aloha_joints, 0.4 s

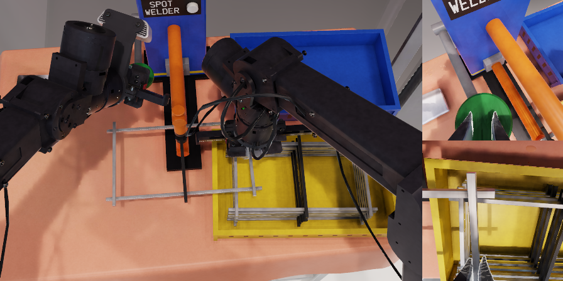R joints 35 112 92 -68 0 34, 313 -94 115, -2 -1 -100, 0 -100 1, 5. L joints -27 99 78 -22 -1 0, 433 80 185, 61 -32 -72, -46 -89 1, 16. Camera 1 -3 868, 41 -4 -91, -8 -100 1
[-0.473, 1.726, 1.355, -0.386, -0.018, -0.003, 0.19, 0.607, 1.952, 1.614, -1.193, 0.001, 0.590, 0.06]

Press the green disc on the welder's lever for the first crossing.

[-0.473, 1.712, 1.360, -0.377, -0.017, -0.003, 0.19, 0.510, 2.227, 2.068, -1.362, -0.007, 0.492, 0.00]
